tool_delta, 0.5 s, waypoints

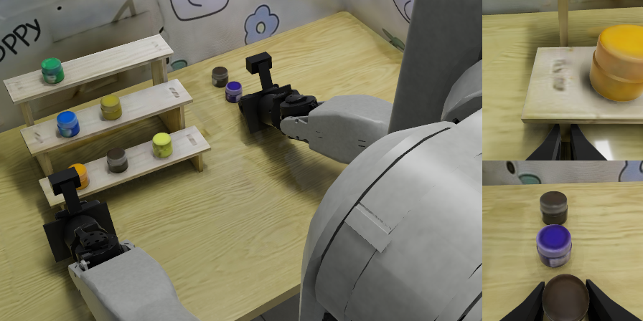R 18 889 1055, -41 49 77, 88 0 47, 34. L -289 887 765, -44 42 79, 88 0 48, 8. Base. Camera 909, 0 71 71, 100 0 0

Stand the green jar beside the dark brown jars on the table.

R496496500501499500523 L500500500500500500492 B500500500
